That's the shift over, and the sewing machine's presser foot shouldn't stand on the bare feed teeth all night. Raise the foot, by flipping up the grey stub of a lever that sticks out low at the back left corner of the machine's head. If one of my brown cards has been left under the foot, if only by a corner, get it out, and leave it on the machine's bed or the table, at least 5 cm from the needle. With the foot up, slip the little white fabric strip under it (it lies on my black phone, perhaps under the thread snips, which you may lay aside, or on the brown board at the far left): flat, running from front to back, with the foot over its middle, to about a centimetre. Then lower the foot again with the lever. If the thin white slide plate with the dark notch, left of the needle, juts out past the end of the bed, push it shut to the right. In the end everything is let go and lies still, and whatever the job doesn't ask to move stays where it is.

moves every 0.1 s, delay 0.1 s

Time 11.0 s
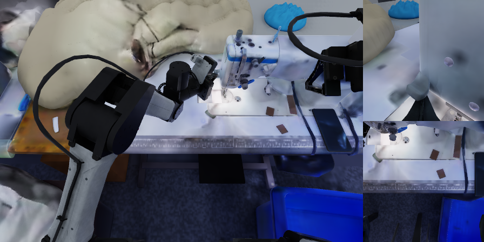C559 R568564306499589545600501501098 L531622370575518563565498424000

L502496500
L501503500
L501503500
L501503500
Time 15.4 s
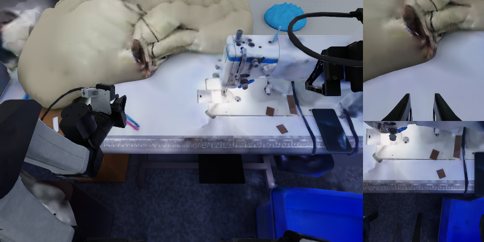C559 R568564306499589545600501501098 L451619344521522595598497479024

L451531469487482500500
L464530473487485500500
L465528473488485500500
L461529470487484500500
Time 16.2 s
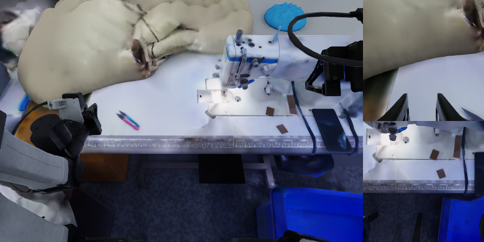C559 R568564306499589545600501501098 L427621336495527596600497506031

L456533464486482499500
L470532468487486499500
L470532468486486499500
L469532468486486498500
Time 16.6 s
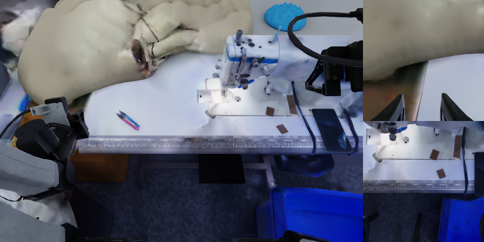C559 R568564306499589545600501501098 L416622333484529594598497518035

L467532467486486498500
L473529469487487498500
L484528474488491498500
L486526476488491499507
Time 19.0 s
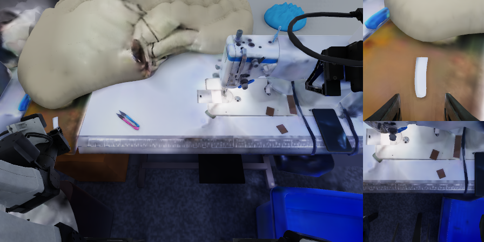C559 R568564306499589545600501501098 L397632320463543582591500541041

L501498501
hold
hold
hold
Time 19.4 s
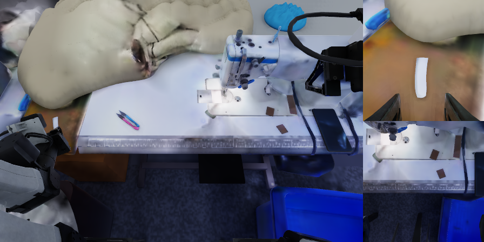C559 R568564306499589545600501501098 L397632320463543582591500541041

hold
hold
L497504507
L493508513
L489514521
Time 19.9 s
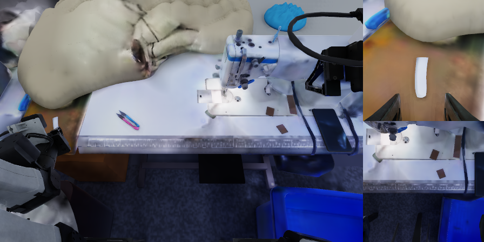C559 R568564306499589545600501501098 L397635320463545582591500541041

L485512528
L489511522
L494510515
L497504509
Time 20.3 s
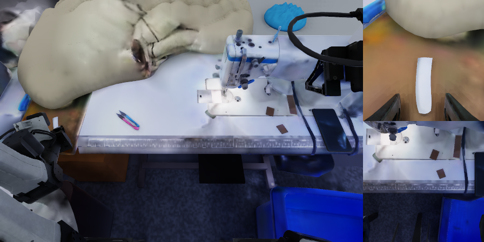C559 R568564306499589545600501501098 L393639326463543582591500541041

L498504506
L500504504
L500504504
L500504504499500499495
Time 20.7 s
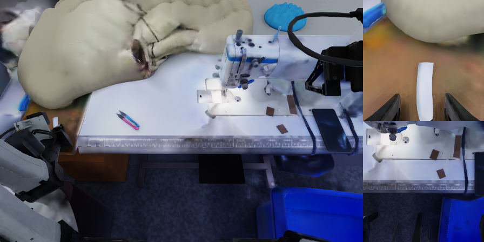C559 R568564306499589545600501501098 L393639326462542583591500541041

L500504504499500500495
L500504502499500499492
L501504501498500499492
L502503500498500499492
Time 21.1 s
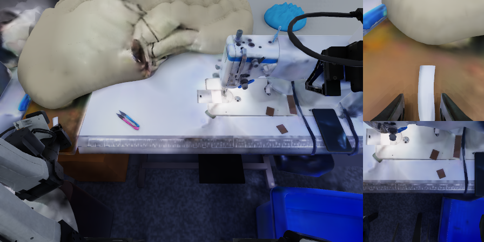C559 R568564306499589545600501501098 L392639327462541583591500542033

L502503500499501499492
L503503499499501499492
L504503499499502499492
L505503499499502499492
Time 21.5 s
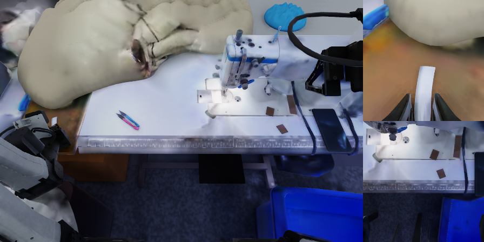C559 R568564306499589545600501501098 L391639328461541582590501543021

L505503499499502499492
L505503499499502499493
L505503499499502499495
L505502499500502499495
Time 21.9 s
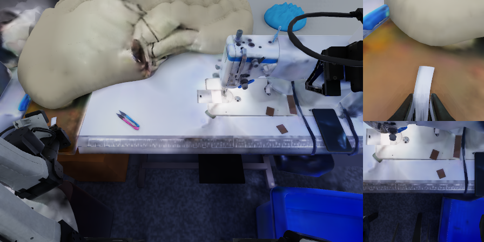C559 R568564306499589545600501501098 L391639328461541582590501543016

L504493500500502499506
L504485500
L503468501
L499453503
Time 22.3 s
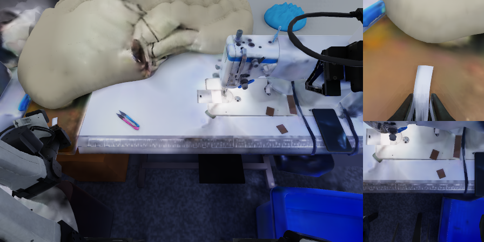C559 R568564306499589545600501501098 L393639327464546581591499541016

L495446506506499504500
L490441511509498507500
L489454512509498507500
L487462513509498507500
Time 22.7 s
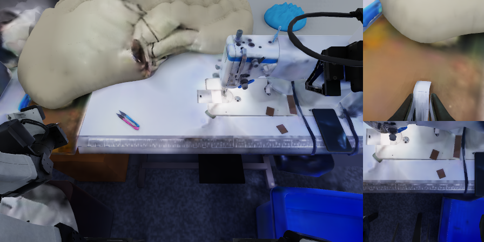C559 R568564306499589545600501501098 L396633325467552579592498540016

L486467513509497507500
L486468512509497507500
L486467513509497507500
L486467513509497507500
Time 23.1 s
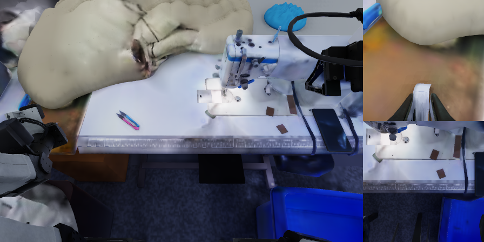C559 R568564306499589545600501501098 L395631325467551580592498539016

L487471510508497506500
L491482505505497505500
L494493501502498503500
L496498500
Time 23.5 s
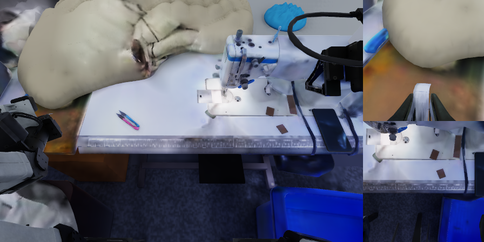C559 R568564306499589545600501501098 L393624328464544583592499540016

L498499500
hold
hold
hold
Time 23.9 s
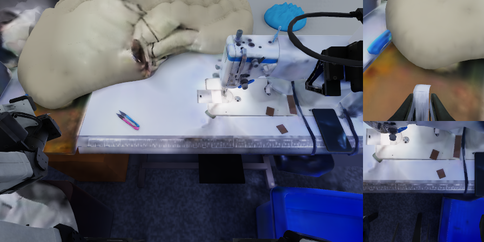C559 R568564306499589545600501501098 L393624328463543582591500541016

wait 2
L515500502500501499500
L530500505501503499500
L529500503
L532506498499501497500
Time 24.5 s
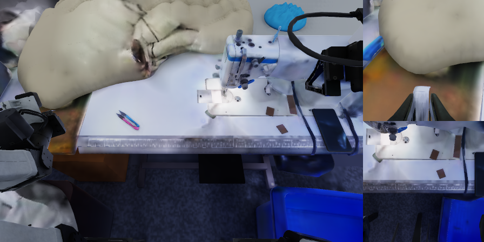C559 R568564306499589545600501501098 L398622331465541584593501538016

L535510495498500496500
L543509497498501496500
L529509494498499497500
L527508494498498497500
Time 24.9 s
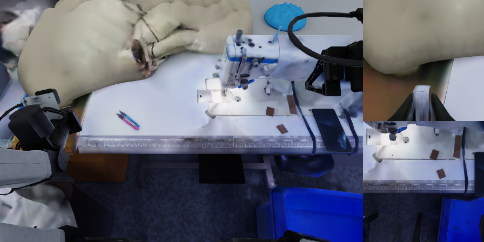C559 R568564306499589545600501501098 L412621334471540587595500532016

L531509493498498497500
L540509495498500497500
L527510493498499497500
L525510493498498497500
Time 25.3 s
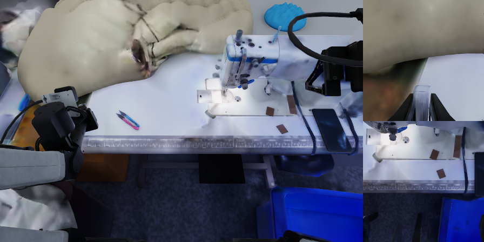C559 R568564306499589545600501501098 L422620336474539588596499529016

L529510493498498497500
L538510495498500497500
L524510493497498498500
L522510494497497498500
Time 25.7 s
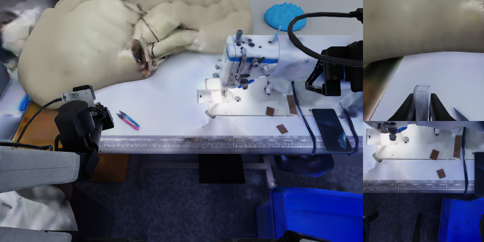C559 R568564306499589545600501501098 L434620337477539589597497526016

L527510496497498498500
L536508500498500498500
L523508500
L522510500497498499500
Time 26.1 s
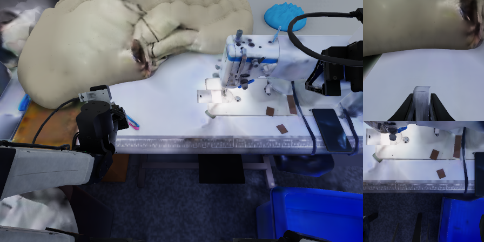C559 R568564306499589545600501501098 L447619337481538591597495522016

L527513500497498499500
L537511503497500499500
L523511501497498499500
L522510501498498499500
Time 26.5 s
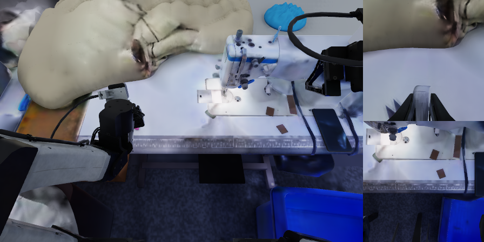C559 R568564306499589545600501501098 L457620339484538591598495520016

L526511501497498500500
L536513502497500500500
L524511500
L523511500497499500500
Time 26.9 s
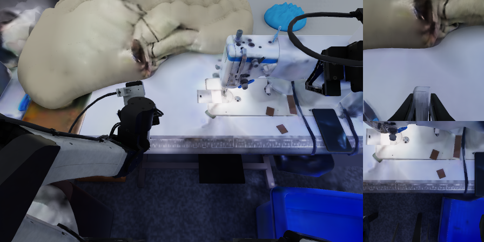C559 R568564306499589545600501501098 L469619340487537592598493517016

L526512501497499501500
L536512503498501500500
L524512501
L523513501497499501500
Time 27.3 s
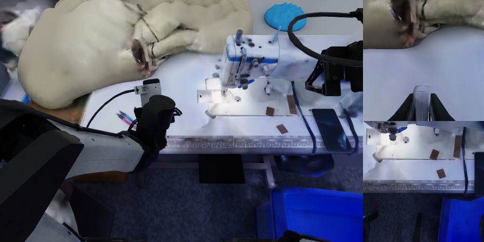C559 R568564306499589545600501501098 L480619342490536593599492514016

L527513502497499501500
L537513503498501501500
L525513501
L523513501497499501500
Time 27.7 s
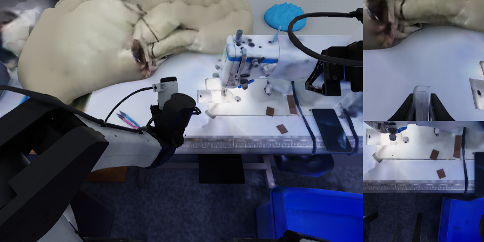C559 R568564306499589545600501501098 L493618344494536593599491510016

L526514502497499501500
L536513503498501501500
L526514501
L524515501497500502500
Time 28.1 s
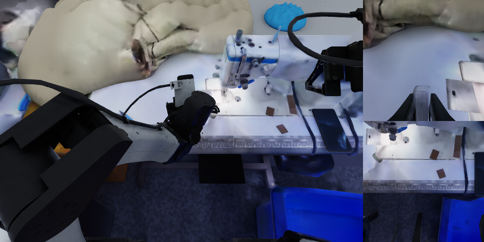C559 R568564306499589545600501501098 L503618345496535593599490508016

L527514502498500502500
L536514503498501501500
L526515501
L525517501498500502500
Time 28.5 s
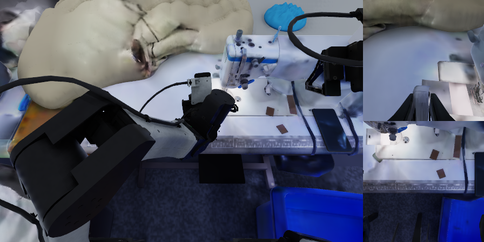C559 R568564306499589545600501501098 L515617347499535594599489505016

L528519501498500502500
L536521501498501502500
L535530495497501502500
L531537492497500502500
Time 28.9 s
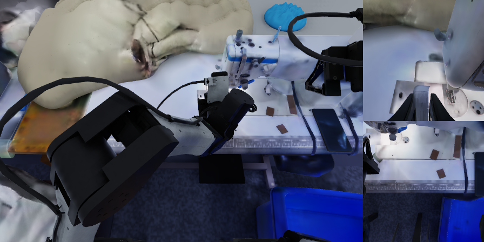C559 R568564306499589545600501501098 L526618348502534594599488502016

L520539491497499503500
L514542488497498504500
L513540487497499502500
L509536488498498502500
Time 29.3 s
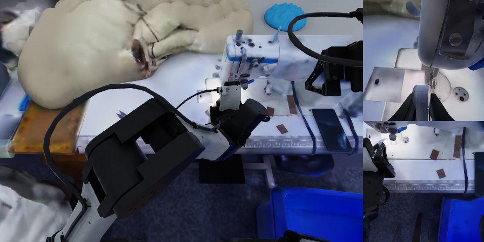C559 R568564306499589545600501501098 L535626346503535594599489501016

L503534489498498502500
L500530490499498502500
L498527491499498502500
L497525492498498503500
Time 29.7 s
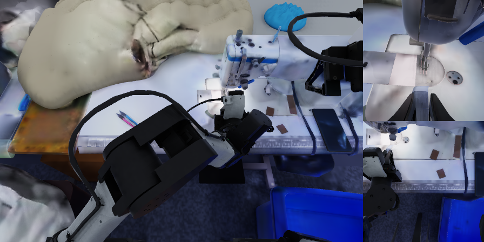C559 R568564306499589545600501501098 L538631343503535594599488501016

L494523497498498503500
L493520501498498503500
L493519504498498503500
L493518507498498503500
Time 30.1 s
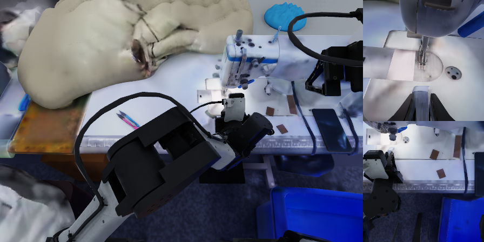C559 R568564306499589545600501501098 L539633342503534594599488501016

L493518508498498503500
L492518507498498503500
L491519506497498504500
L490519505497499504500
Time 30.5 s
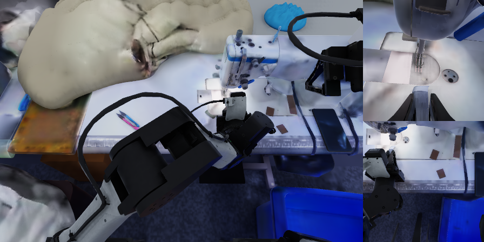C559 R568564306499589545600501501098 L540632344503534594599487501016

L491519504497499504500
L490520503497499504500
L491520502497499504500
L491521502497499504500
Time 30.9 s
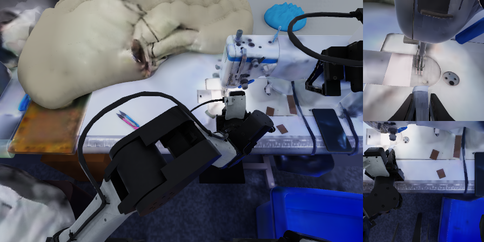C559 R568564306499589545600501501098 L539633344503534594599487502016

L493518501497499504500
L495511500498500503500
L498504500
hold
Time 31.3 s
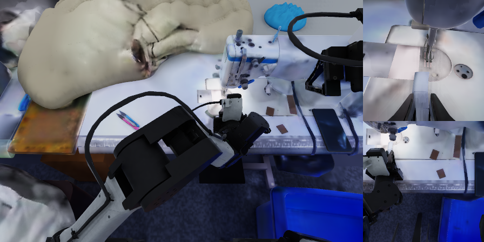C559 R568564306499589545600501501098 L537637345501536593599490503016

hold
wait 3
L500501508500502500500
L500500516501504500500
L500500515501504500500
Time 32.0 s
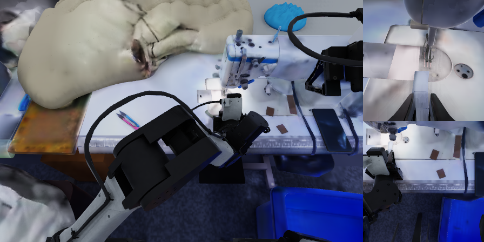C559 R568564306499589545600501501098 L537637346502536593600490502016

L502499515501504500500
L507497514501505499500
L509496514502505498500
L507496514502504498500
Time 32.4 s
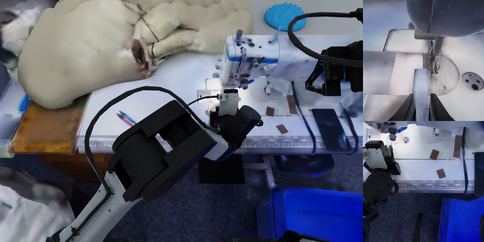C559 R568564306499589545600501501098 L536638351505536593600491498016

L506497512501503499500
L507497511
L508496510
L507497510
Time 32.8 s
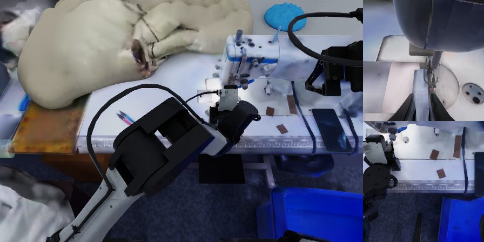C559 R568564306499589545600501501098 L537637354507536593600491496016

L505499507
L504499505
L503499503
L504499502
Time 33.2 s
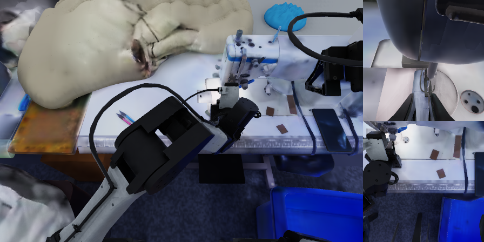C559 R568564306499589545600501501098 L538637356507535593599491496016

L503499502
L503499502
L502499501
hold
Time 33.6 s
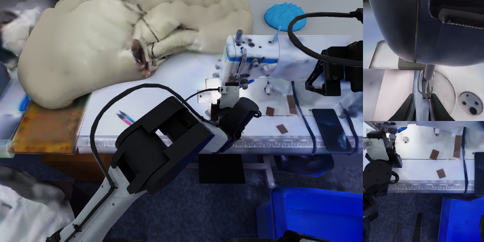C559 R568564306499589545600501501098 L538637356508535593599490496016

hold
hold
L501499500501500500514
L500500500501500500511
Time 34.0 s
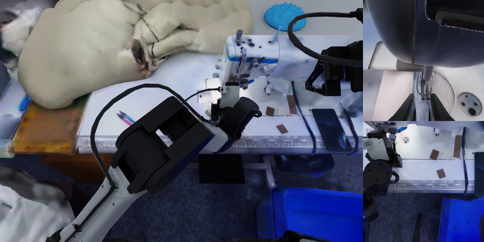C559 R568564306499589545600501501098 L538637357508535593599490495021

L500500500500500500505
hold
L501498500
L501498500
L499493492501501499500
L497487484
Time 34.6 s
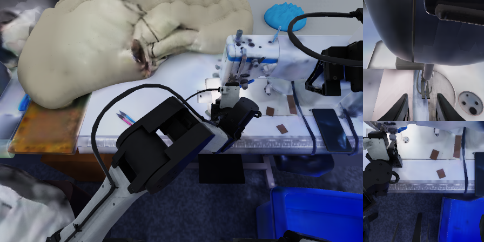C559 R568564306499589545600501501098 L538637357508535593599490495027

L485483484503509503500
L475475489505516505500
L475470494506523507493
L473465502507525508493
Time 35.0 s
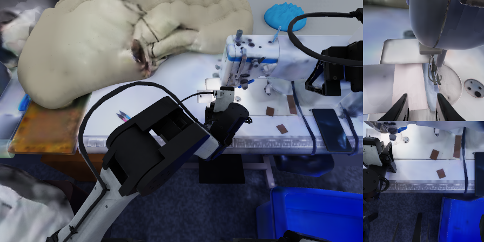C559 R568564306499589545600501501098 L533636353515532593599492487025

L481462506508528507492
L492461505508531505495
L502460507507532502492
L507458508507533499494
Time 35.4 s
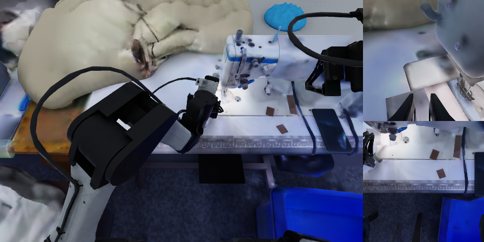C559 R568564306499589545600501501098 L523628358534528590594499465014

L510455508508533496495
L512451510509534495500
L518447513509533494492
L522447514509532494494
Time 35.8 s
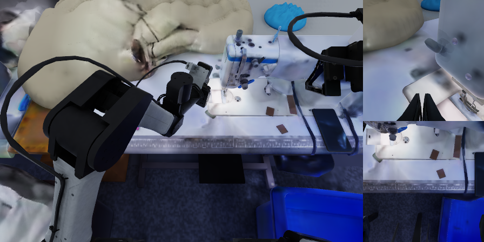C559 R568564306499589545600501501098 L522621365557523579581498441003

L524460507507524496500
L522479499504517498500
L519500495500510500500
L515507496499507501500
